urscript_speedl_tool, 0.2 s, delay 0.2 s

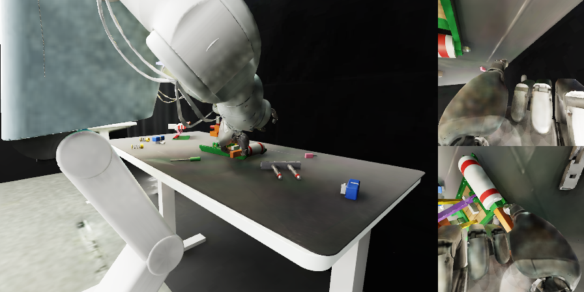R 70 174 766, 43 69 58, 75 8 -66, 21, tips -35 -81 200, -31 -105 199, -18 -75 101, 2 -78 93, 20 -85 82. L 207 99 972, 48 86 18, 73 -50 45, 51, tips -52 71 198, -51 132 199, -21 77 100, 0 79 94, 18 86 83. Camera 200, 0 19 98, 100 0 0

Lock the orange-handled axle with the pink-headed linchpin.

speedl(in_tool([0.001, 0.000, -0.007, 0.00, 0.00, 0.00]), a=5) # right
rq_move(188) # right
set_thumb([0.000, 0.000, 0.000]) # right
set_index([0.000, 0.000, 0.000]) # right
set_middle([0.000, 0.000, 0.000]) # right
set_ring([0.000, 0.000, 0.000]) # right
set_little([0.000, 0.000, 0.000]) # right
speedl(in_tool([0.000, 0.000, 0.000, 0.00, 0.00, 0.00]), a=5) # left
rq_move(113) # left
set_thumb([0.000, 0.000, 0.000]) # left
set_index([0.000, 0.000, 0.000]) # left
set_middle([0.000, 0.000, 0.000]) # left
set_ring([0.000, 0.000, 0.000]) # left
set_little([0.000, 0.000, 0.000]) # left
